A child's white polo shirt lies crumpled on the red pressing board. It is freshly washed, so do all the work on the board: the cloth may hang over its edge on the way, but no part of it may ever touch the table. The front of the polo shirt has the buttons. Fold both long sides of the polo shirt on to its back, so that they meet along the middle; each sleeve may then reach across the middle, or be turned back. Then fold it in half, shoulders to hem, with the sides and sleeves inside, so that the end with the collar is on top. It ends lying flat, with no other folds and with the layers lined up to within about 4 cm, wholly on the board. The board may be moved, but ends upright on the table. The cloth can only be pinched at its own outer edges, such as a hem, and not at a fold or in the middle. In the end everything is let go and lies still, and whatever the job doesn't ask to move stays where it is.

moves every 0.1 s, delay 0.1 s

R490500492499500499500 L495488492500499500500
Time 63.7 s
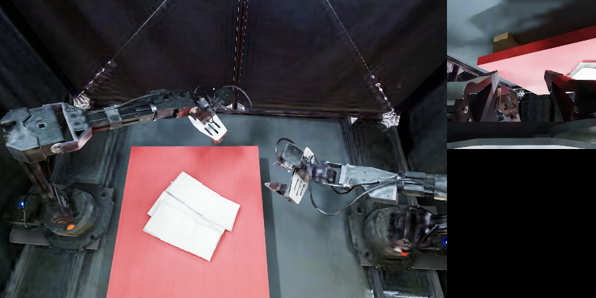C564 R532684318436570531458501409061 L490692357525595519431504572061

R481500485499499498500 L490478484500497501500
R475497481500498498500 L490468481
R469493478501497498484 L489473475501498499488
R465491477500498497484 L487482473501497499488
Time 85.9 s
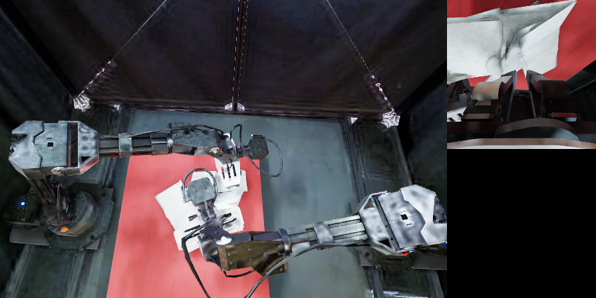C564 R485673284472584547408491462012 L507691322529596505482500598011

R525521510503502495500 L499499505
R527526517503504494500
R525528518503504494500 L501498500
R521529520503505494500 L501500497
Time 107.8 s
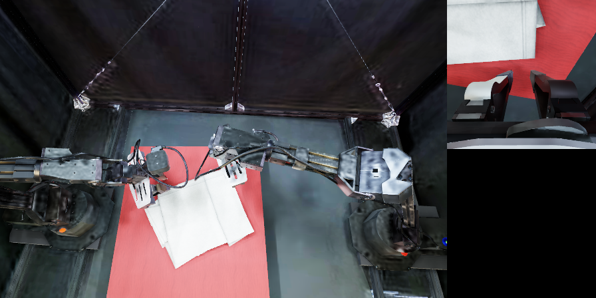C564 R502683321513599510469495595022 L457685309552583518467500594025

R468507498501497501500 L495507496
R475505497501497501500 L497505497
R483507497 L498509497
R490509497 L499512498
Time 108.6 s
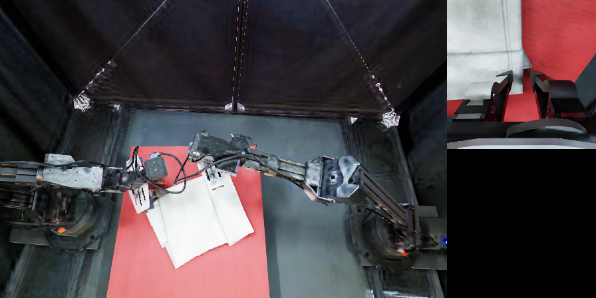C564 R491691322512599511467494594022 L456691308552583519466500594025

R498504497 L499507499
R498506496 L500509499
R499509497 L499510499
R500509495 L498510499
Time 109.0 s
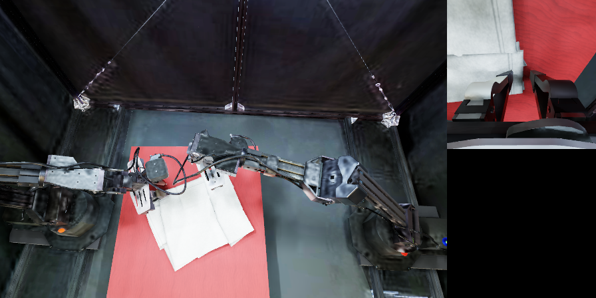C564 R490691322510599512467492594022 L457692308553582519466500594025

R502508496 L496509499
R502508495 L495508499
R503508495 L495508499
R503507495 L495507499
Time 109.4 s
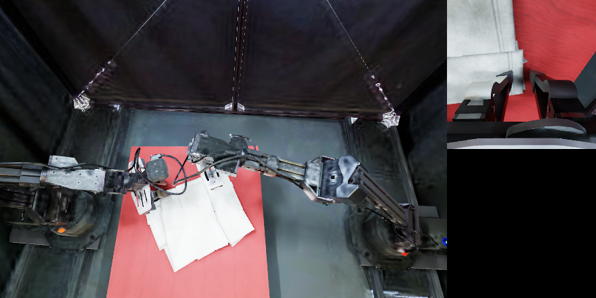C564 R490691323510599512467492594022 L457692308554582519466500594025

R502507495 L495508499
R503508495 L495507499
R503508494499498498500 L495507499
R503508495 L495508499
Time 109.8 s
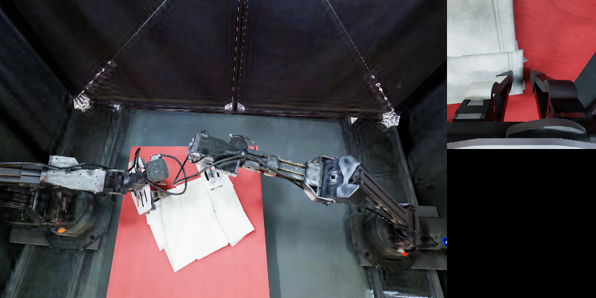C564 R490691323510599512467492594022 L457692308554582519467500594025

R502507494 L495507499
R503508495 L495508499
R503508495 L495507499
R502507495 L495507499
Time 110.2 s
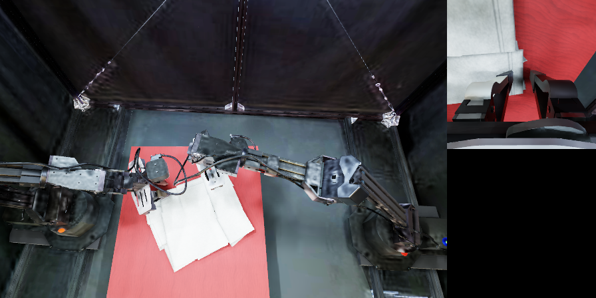C564 R490691323509599512467492594022 L457692308554582519467500594025

R502507495 L495507499
R503508496500499497500 L495507499
R503508496500499497500 L495507499
R502508494499498498500 L495507499
R501508495 L495507499
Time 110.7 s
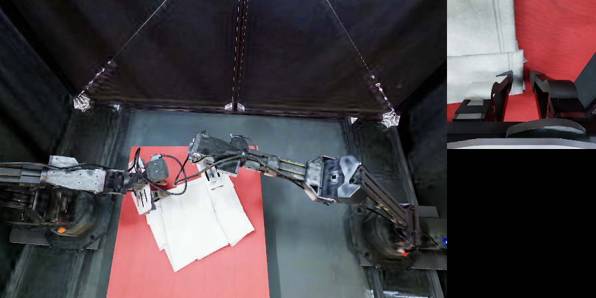C564 R490691323510599512467492594022 L457692308554582519467500594025

R502507495 L495507499
R502507495 L495507499
R502507495 L495507499
R502508495 L495507499
R502507495499499498478 L495507499500499502475
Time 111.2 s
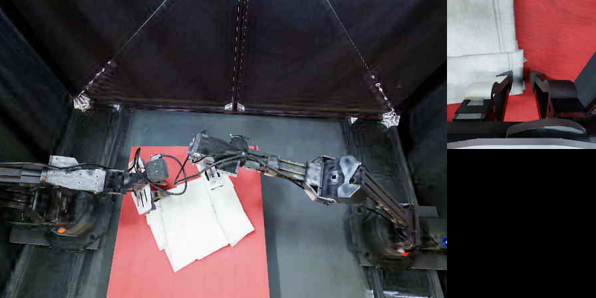C564 R490692323510599512467492594022 L457692308554582519467500594025

R502507495499499498478 L495507499500499502475
R502508495499498498488 L495507498500500503487
R502507496500499498488 L496506498500501503490
R502507496500499498489 L496506498500501503490
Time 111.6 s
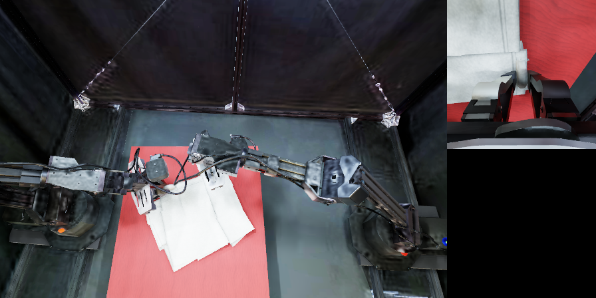C564 R490692323510599512467492594012 L457692309554582520465500594011

R502507496 L496505498500501502490
R502496494 L496495497
R503485493 L497483496
R502475492 L499474495
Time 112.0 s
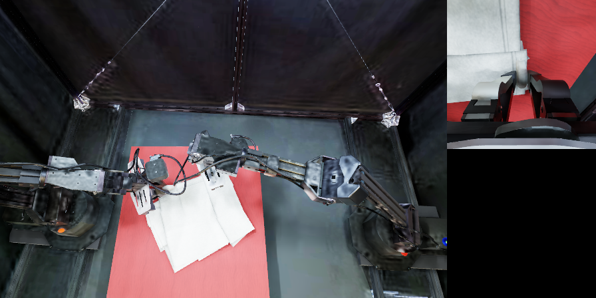C564 R491690322512599511467493594012 L455691308550584519466499594011

R501467492 L504465496
R500476493 L507471497
R499487495 L506482499
R499495496 L506488501
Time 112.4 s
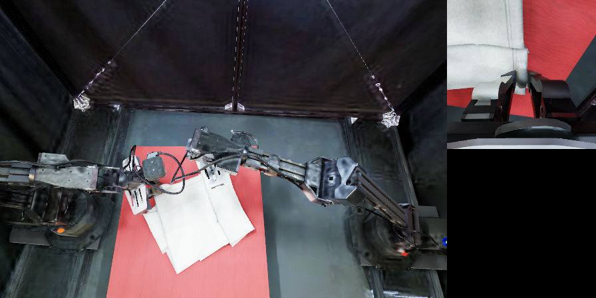C564 R491683321512599511467493594012 L455686307550585519466499594011

R499496497 L505490501
R499497497 L505491501
R499496497 L506490501
R499497497 L504492501
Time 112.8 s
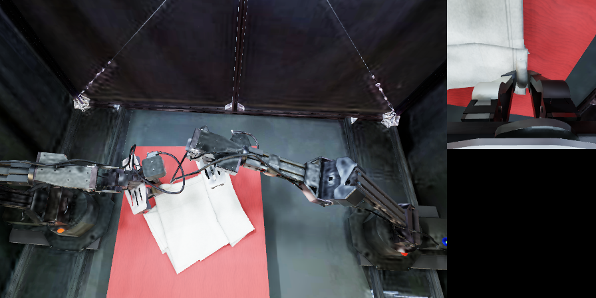C564 R491683320512599511467494594012 L455684307551584519466499594011

R499497499 L503496500
R500497500
R500497500
R500497500
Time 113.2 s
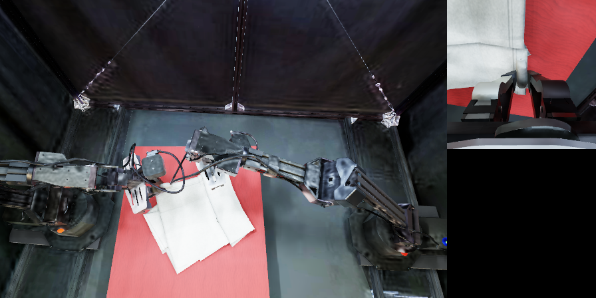C564 R491683320512599511466493594012 L456683307552583519466499594011

R501497501
R500497500
R501498501
hold
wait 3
